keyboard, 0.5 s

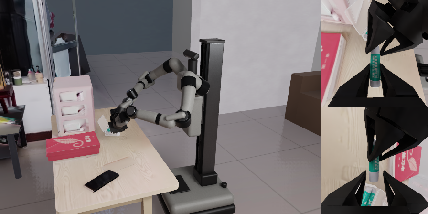R -285 737 1633, -26 79 -55, -80 -49 -33, 43. L -270 738 1591, -22 72 66, 92 -7 38, 24. Base. Camera 824, 0 34 94, 100 0 0

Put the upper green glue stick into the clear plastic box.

R> d2 f2 s2 x31 L> a1 r1 x13
